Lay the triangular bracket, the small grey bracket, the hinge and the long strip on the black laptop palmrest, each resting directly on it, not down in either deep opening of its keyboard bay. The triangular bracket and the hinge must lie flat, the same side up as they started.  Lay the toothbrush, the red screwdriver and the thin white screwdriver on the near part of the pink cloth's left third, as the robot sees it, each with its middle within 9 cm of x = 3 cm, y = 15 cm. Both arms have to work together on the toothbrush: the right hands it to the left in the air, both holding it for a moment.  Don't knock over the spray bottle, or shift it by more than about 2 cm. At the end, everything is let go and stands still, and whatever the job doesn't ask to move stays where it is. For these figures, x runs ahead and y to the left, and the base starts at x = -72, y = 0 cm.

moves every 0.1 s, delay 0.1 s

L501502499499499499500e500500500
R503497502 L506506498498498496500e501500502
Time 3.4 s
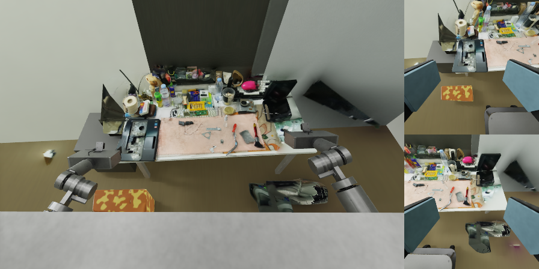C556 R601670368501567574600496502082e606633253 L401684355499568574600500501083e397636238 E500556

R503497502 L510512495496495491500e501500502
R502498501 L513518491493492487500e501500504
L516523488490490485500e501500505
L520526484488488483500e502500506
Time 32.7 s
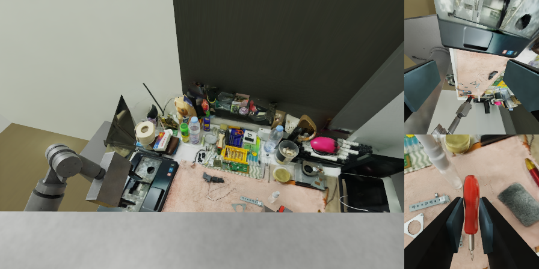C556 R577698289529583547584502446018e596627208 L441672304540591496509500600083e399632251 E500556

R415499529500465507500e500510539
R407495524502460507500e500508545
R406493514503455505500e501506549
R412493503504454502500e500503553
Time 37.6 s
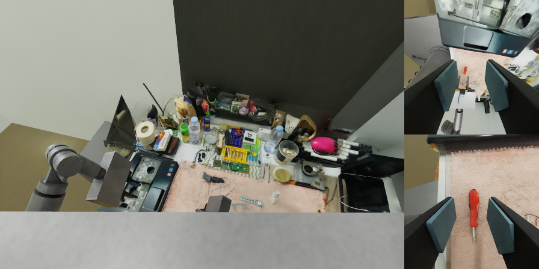C556 R496705289445582517531501595038e595625267 L441671304541591496509500600034e401632251 E500556

R500496500
R500496501
R500497501
R500498500
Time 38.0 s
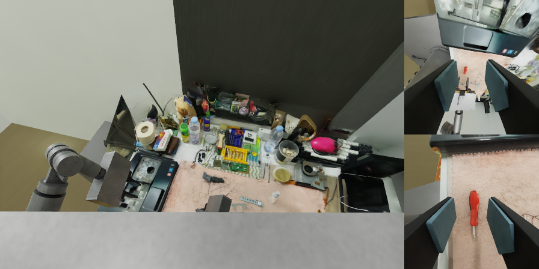C556 R496703289445582517531501595038e596625267 L441671304541591496509500600034e401632251 E500556

R500498500
R500498500
R500498500
R500498500
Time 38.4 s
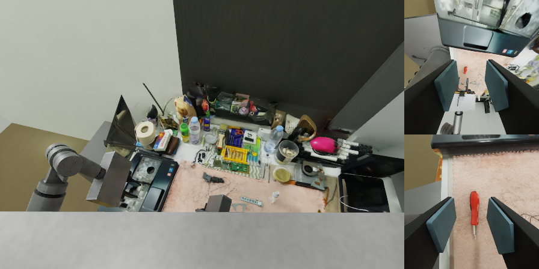C556 R496702288445582517531501595038e596624267 L441671304541591496509500600034e401632251 E500556

R500498500
R500498500
R500498500
R500498501
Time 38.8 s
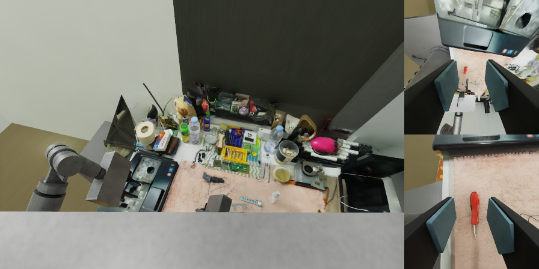C556 R496701288445582517531501595038e596624268 L441671304541591496509500600034e401632251 E500556

R500498501
R500498500
hold
hold
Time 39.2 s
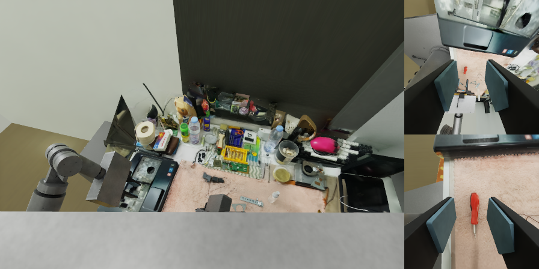C556 R496700288445582517531501595038e596624268 L441671304541591496509500600034e401632251 E500556

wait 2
R502500500499502499500e500501499
R506501500496508499500e501503494
R512501499492516499500e503506488
R519502497489523498500e504507482
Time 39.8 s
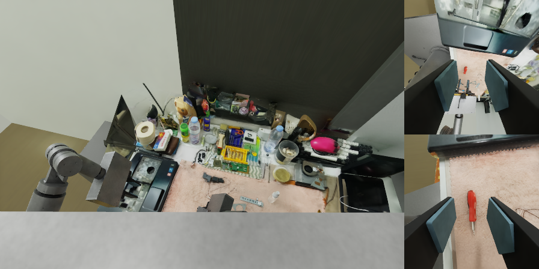C556 R497700289447583518537503593038e597624268 L441671304541591496509500600034e401632251 E500556

R526504495486529497500e504509477
R534505493484534496500e504509473
R541505489484537494500e505509470
R547506485484539493500e505508468
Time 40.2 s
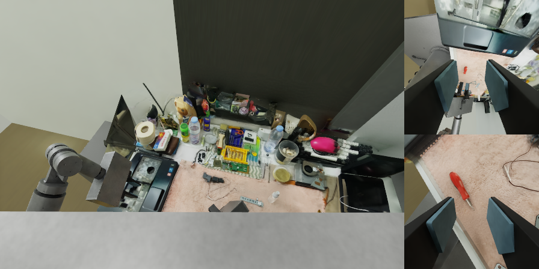C556 R512702287464591521578517560038e599628256 L441671304541591496509500600034e401632251 E500556

R551505481484539493500e506506468
R553505476485538492500e507505468
R551503474487536491500e505503469
R547501474489532491500e505502472
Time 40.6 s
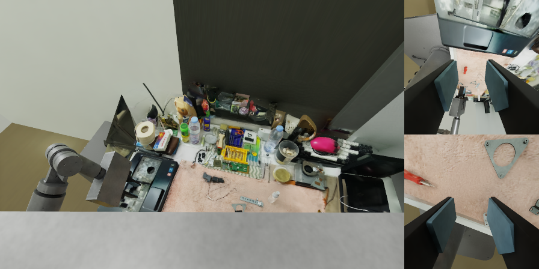C556 R535703278487598514599513500038e601631243 L441671304541591496509500600034e401632251 E500556

R540501475491527492500e505501477
R530500480493520494500e504500483
R517500488496511497500e502500489
R506500496499503499500e501500496
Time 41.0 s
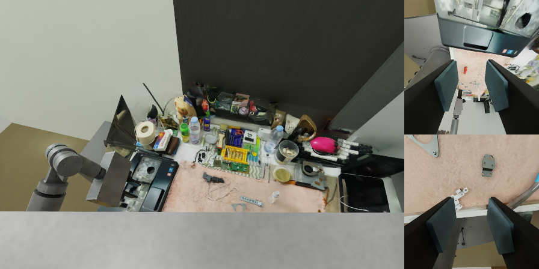C556 R550703270501600504594500465038e603631235 L441671304541591496509500600034e401632251 E500556

hold
hold
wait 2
R502500502500502500500e500500500
R508500508501508499500e501500500
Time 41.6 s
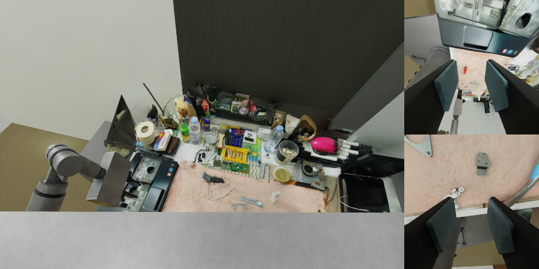C556 R552703269502600503592499462038e603631233 L441671304541591496509500600034e401632251 E500556

R516499515501515499500e502500501
R524498521501521498500e504500503
R531497525501527497500e504500504
R537495528502532498500e505500503
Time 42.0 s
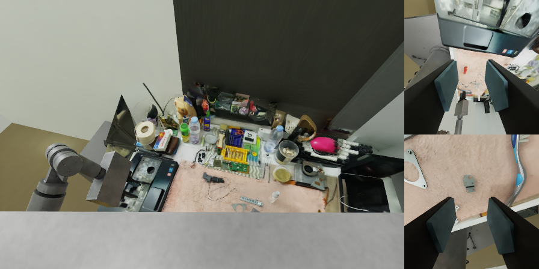C556 R560702276506600503579497438038e604631234 L441671304541591496509500600034e401632251 E500556

R543494528503537498500e507500502
R548493526502541498500e506500503
R552492524502543498500e506500503
R554492520503545498500e506500503
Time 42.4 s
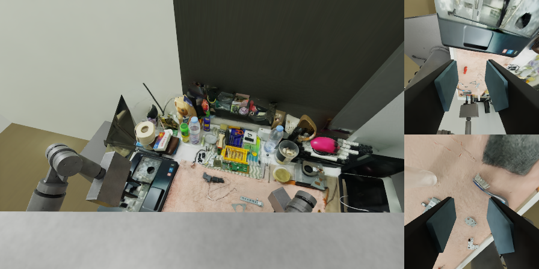C556 R579700288511599501530498405038e607631235 L441671304541591496509500600034e401632251 E500556

R554491514503547499500e506501502
R553491509502547499500e505501502
R551492504502547499500e504501503
R546492499502546500500e504501501
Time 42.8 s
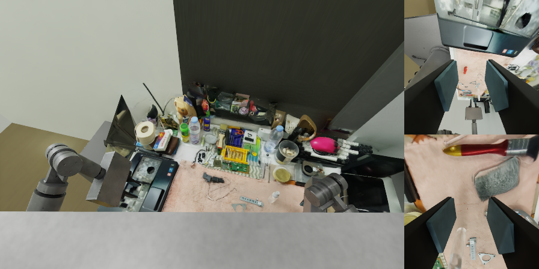C556 R600696293512599496467501406038e609631236 L441671304541591496509500600034e401632251 E500556

R542493494501543501500e503501501
R537494492501541501500e502501502
R531495490500538501500e502501502
R526496490499533501500e501501502
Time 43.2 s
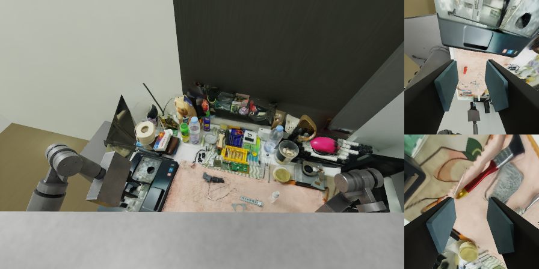C556 R619693291508599491414502449038e610631236 L441671304541591496509500600034e401632251 E500556

R521497490500528501500e501501501
R515499491500523501500e500501499
R510500493499516501500e500501501
R505499497500509500500e500501501
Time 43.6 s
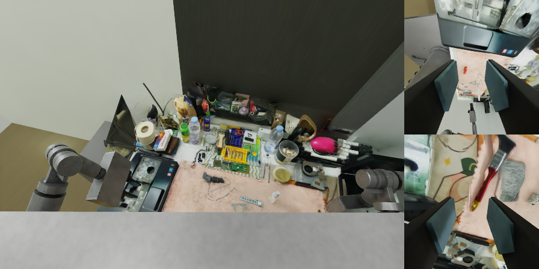C556 R629692287501599488400500494038e611632237 L441671304541591496509500600034e401632251 E500556

R502500499500503500500e500501499
hold
hold
hold
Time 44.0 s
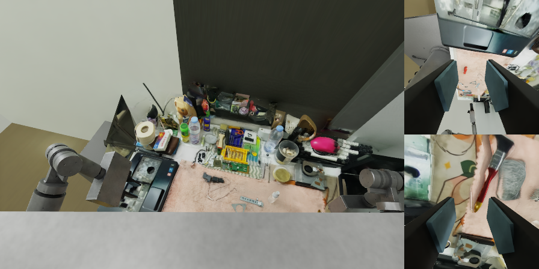C556 R630692286500599487400500499038e611632237 L441671304541591496509500600034e401632251 E500556

hold
R500506502e500501500
R501521505e500500502
R502536507e500500503
R502542505e500500504
R502539501e500500503
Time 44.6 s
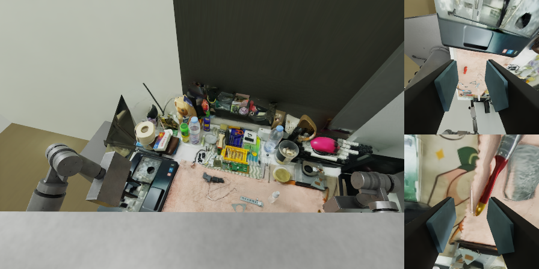C556 R631703289500599488400500499038e611632238 L441671304541591496509500600034e401632251 E500556

R501526499e500500502
R501509499e499501501
hold
hold
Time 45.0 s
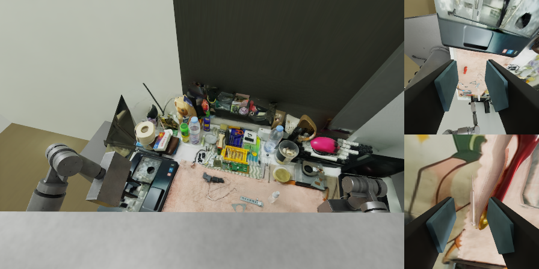C556 R631712289500599487400500499038e611632239 L441671304541591496509500600034e401632251 E500556

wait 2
R499502500500501500495
R499504500501501500495
R499503499501500500493
R499502499500500500493
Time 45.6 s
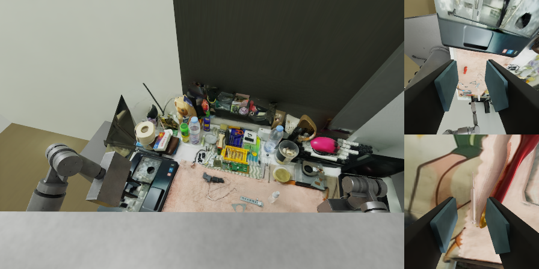C556 R631712289500599488400500500034e611632239 L441671304541591496509500600034e401632251 E500556

R500501500500500500493
R500502500500500500493
R500503500500500500493
R500503500500500500493
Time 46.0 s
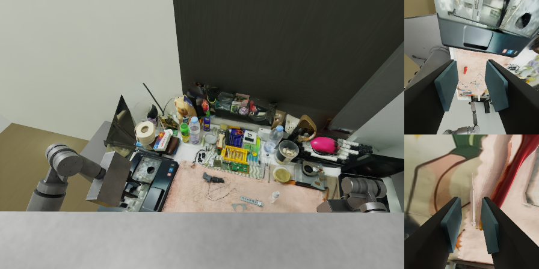C556 R631713289500599488400500500022e610632239 L441671304541591496509500600034e401632251 E500556

R500502500500500500493
R500502500500500500493
R500503499
R500503499
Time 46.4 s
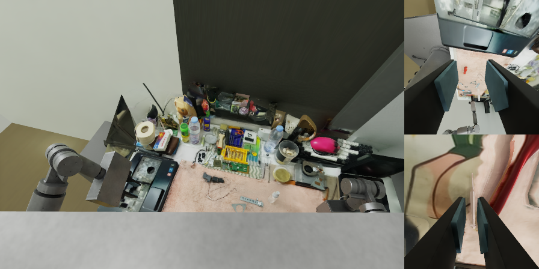C556 R631714289500599488400500500013e610632239 L441671304541591496509500600034e401632251 E500556

R500502500
R500502500
R500503500
R500503500
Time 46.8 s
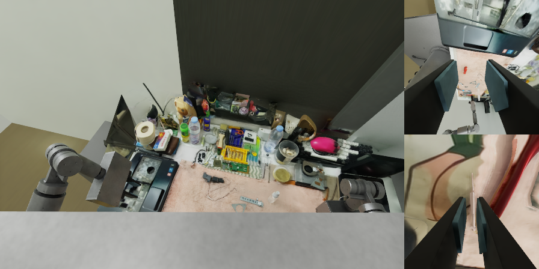C556 R631715289500599488400500500012e610632239 L441671304541591496509500600034e401632251 E500556

R500502500
R500502500
R500502500
hold
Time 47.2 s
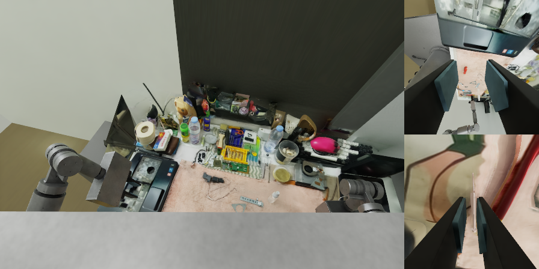C556 R631715289500599488400500500012e610632239 L441671304541591496509500600034e401632251 E500556

hold
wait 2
R500501500
R500502500
hold
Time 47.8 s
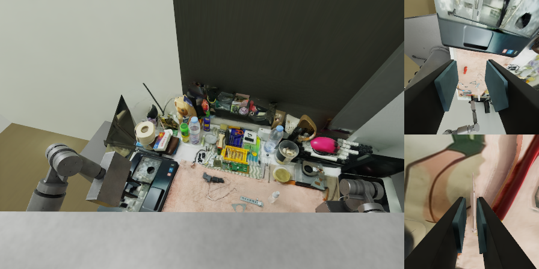C556 R631716289500599488400500499012e610632239 L441671304541591496509500600034e401632251 E500556

R500502500
R500502500500500500495
R500501500499500500495
R500500500500500500495
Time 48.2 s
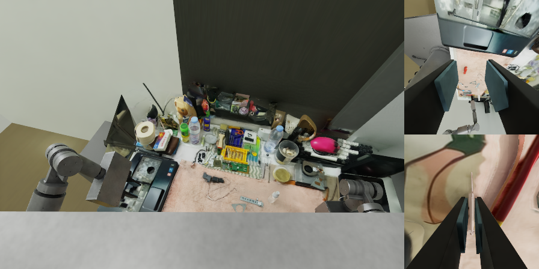C556 R631716289500599488400500499007e610632239 L441671304541591496509500600034e401632251 E500556

R500500500500500500495
R500501500500500500495
R500501500500500500507
hold
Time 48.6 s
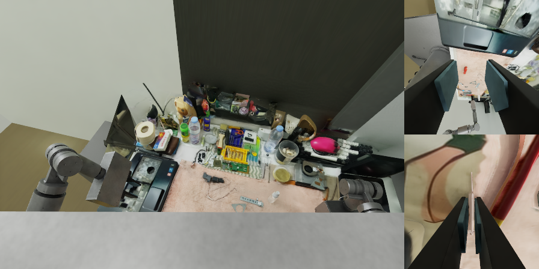C556 R631716289500599488400500500006e610632239 L441671304541591496509500600034e401632251 E500556

R500497500
R500494500
R500494500
R500494500
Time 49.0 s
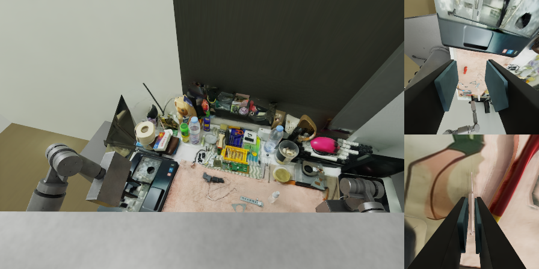C556 R631714289500599488400500499007e610632239 L441671304541591496509500600034e401632251 E500556

R500493500
R500492500
R500496500
hold
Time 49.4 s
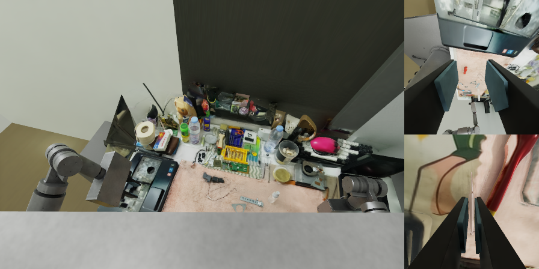C556 R631711289500599488400500500007e610632239 L441671304541591496509500600034e401632251 E500556

hold
hold
R500494502e500500501
R501477504e501500503
R501458506e503500505
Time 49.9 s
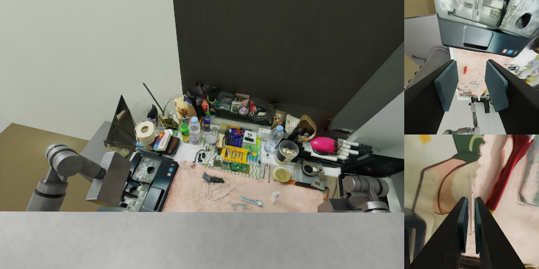C556 R631710289500599488400500500007e610632239 L441671304541591496509500600034e401632251 E500556

R501447505e504499506
R500447501e504499507
R500456497e503499506
R500473497e502500504
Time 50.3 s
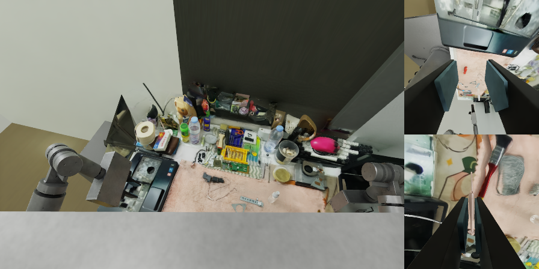C556 R631687289500599487400500500007e612631241 L441671304541591496509500600034e401632251 E500556

R500490499e501500502
hold
hold
hold
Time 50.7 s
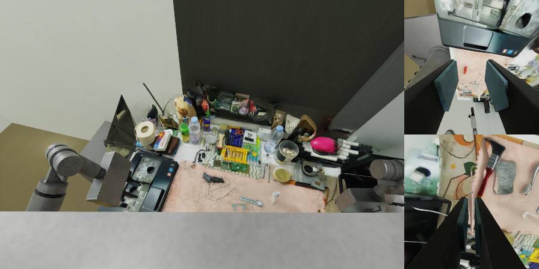C556 R631682289500599488400500500007e612631242 L441671304541591496509500600034e401632251 E500556

hold
R499501502500499500500e500500501
R495501506501495501500e499500503
R489501512502491501500e498500504
R483502518502487502500e498500507
R478502522503482503500e497500509
R472502526505479503500e495500510
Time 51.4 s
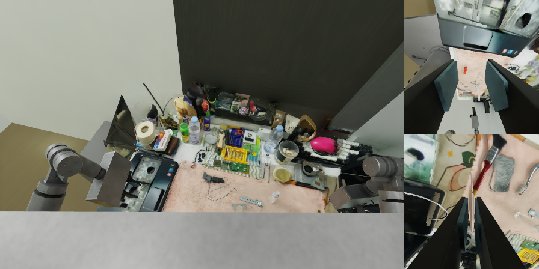C556 R626682295499600491401497483007e611631244 L441671304541591496509500600034e401632251 E500556

R466502529505476504500e494499512
R460501531505472504500e494498515
R454499532506469504500e493498515
R448499531507466504500e492498516
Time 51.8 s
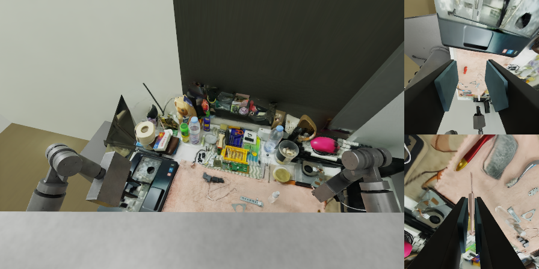C556 R610683308495600498417495445007e609630250 L441671304541591496509500600034e401632251 E500556

R443498529508464504500e491497517
R439497526508462503500e490496518
R436497523508461503500e489495520
R433496518508459503500e488494520
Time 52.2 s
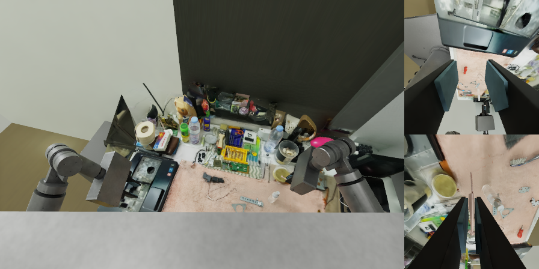C556 R584682320488599505461500408007e605628258 L441671304541591496509500600034e401632251 E500556

R431496513509458502500e487494520
R430496507509458502500e486493520
R431497501509457502500e485492519
R434498496510457501500e485491519
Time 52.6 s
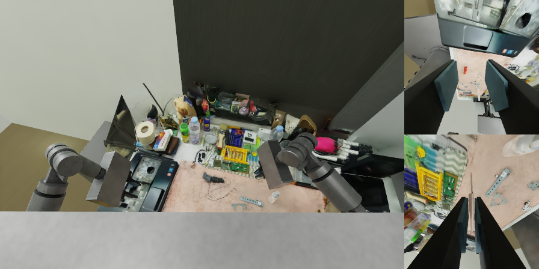C556 R557680324480598508517511402007e600626265 L441671304541591496509500600034e401632251 E500556

R437500490510457500500e484491519
R442502485509457499500e483490518
R447504481509458499500e483489518
R452506479509459499500e484489516
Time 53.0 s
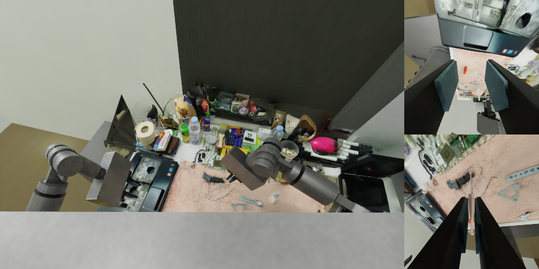C556 R526680319473596506579526444007e592621274 L441671304541591496509500600034e401632251 E500556

R459508477509460498500e483489515
R465510477509462498500e483488514
R472513477508463497500e483488513
R478515478508464496500e482488511
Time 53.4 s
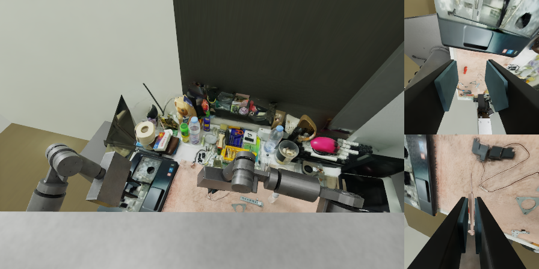C556 R508684309473596502596527504007e585616281 L441671304541591496509500600034e401632251 E500556

R483516480507466496500e483489510
R488516482507469496500e485489509
R493516485507471496500e486490508
R497517488506472496500e487491506
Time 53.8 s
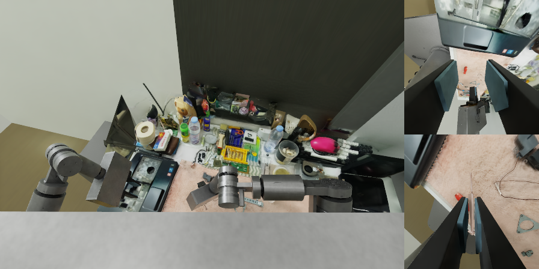C556 R501691300478597500582519554007e578611285 L441671304541591496509500600034e401632251 E500556

R499516491506475496500e487491506
R502515494505477496500e488492505
R504514496505479496500e490493504
R504513498505482496500e491494503
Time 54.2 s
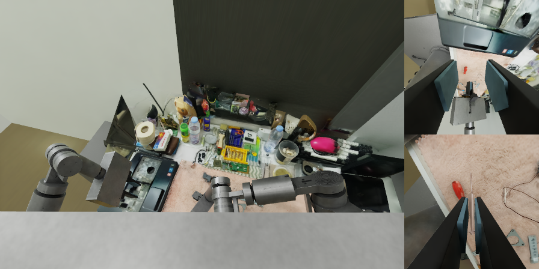C556 R501698296483599500556509582007e573607287 L441671304541591496509500600034e401632251 E500556

R504511499504485497500e492495502
R504508500503488497500e494496502
R504507501502490497500e495496502
R502505501501493499500e497498501
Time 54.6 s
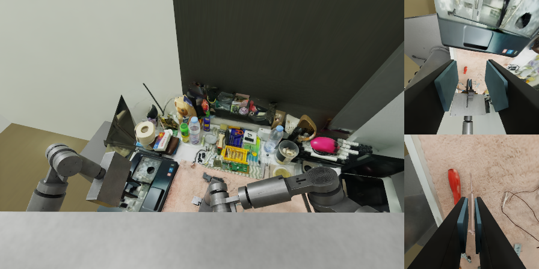C556 R503702296488599502537502593007e569605288 L441671304541591496509500600034e401632251 E500556

R502503501501496500500e499499501
Re500500501
hold
hold
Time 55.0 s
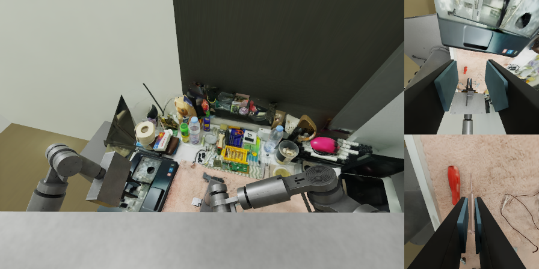C556 R503703296488599503532501595007e569604289 L441671304541591496509500600034e401632251 E500556

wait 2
R501509498e494501497
R502527495499500499500e486503490
R503536499e479504485
R501526503501500500500e484503488
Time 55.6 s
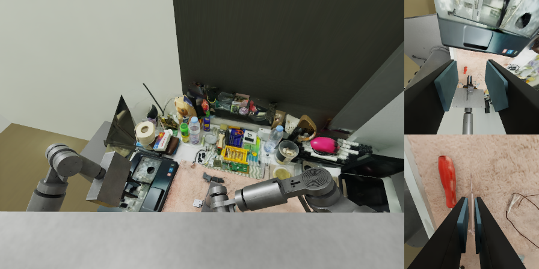C556 R504711296488599502532502595007e566605287 L441671304541591496509500600034e401632251 E500556

R500509502e494502495
hold
hold
hold
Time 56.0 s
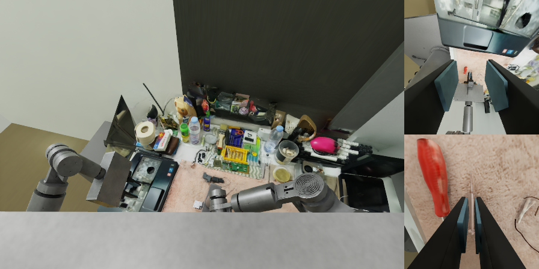C556 R504715296488599503532501595007e562606284 L441671304541591496509500600034e401632251 E500556

hold
R500501500500500500514
R500501500500500500511
hold
hold
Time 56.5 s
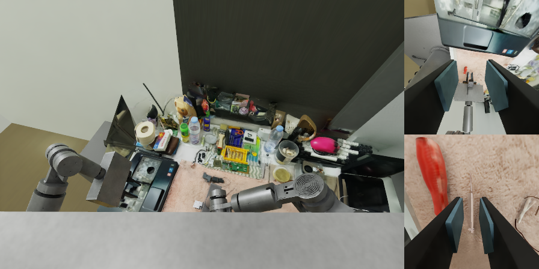C556 R504715296488599503532501595018e562606284 L441671304541591496509500600034e401632251 E500556

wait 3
R500495500
R500490500
R499488500
R500489501
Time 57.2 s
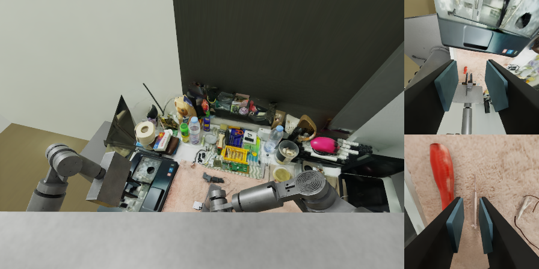C556 R504713295488599503531501595018e563604286 L441671304541591496509500600034e401632251 E500556

R500488501500500500516
R500487501500500500516
R500487501500500500505
R500490500
